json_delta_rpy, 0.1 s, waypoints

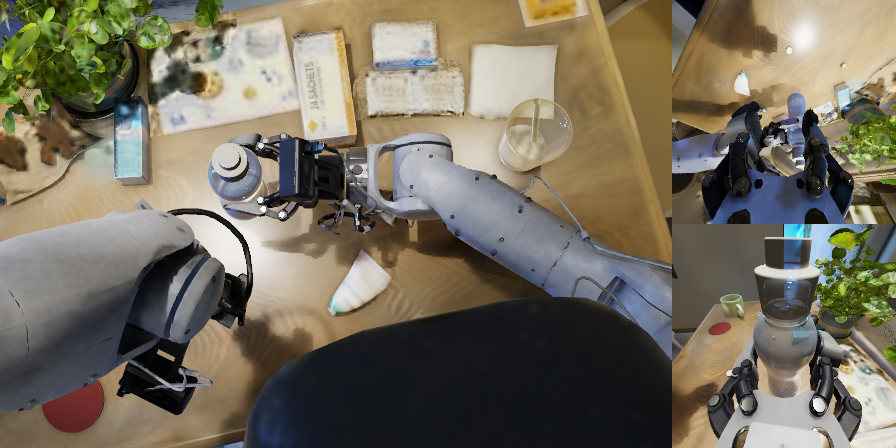R 417 105 175, 23 97 0, 97 -23 2, 72. L 278 147 249, 4 -1 -100, 61 79 1, 54. Camera 187 20 1059, 16 -4 -99, -22 -97 0

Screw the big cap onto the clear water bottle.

{"right": {"position": {"x": 15.6, "y": -4.9, "z": -10.4}, "rotation": {"roll": -0.1, "pitch": 0.1, "yaw": -0.5}, "grip": 0.51}, "left": {"position": {"x": -0.8, "y": 4.1, "z": -12.8}, "rotation": {"roll": -0.1, "pitch": 0.0, "yaw": 5.6}, "grip": 0.46}}
